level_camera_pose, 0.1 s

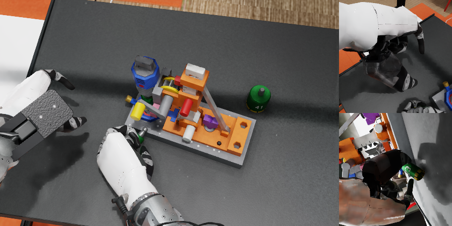R -70 740 264, 21 67 71, -91 -14 40, 38, tips 11 78 184, 0 131 183, -11 82 116, -28 85 117, -46 87 119. L -156 638 300, 55 81 23, 39 -1 -92, 58, tips 6 -67 187, -4 -142 183, -16 -84 118, -33 -83 117, -51 -87 118. Camera 765, 0 91 41, 100 0 0
R483685316521567571409486540038t500500500i500500500m500500500r500500500l500500500 L461660325555581523539499408058t500500500i500500500m500500500r500500500l500500500

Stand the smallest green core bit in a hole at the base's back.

R483686317521568571410486541045t500501500i500499500 L461659325555580523539499408063i500501500
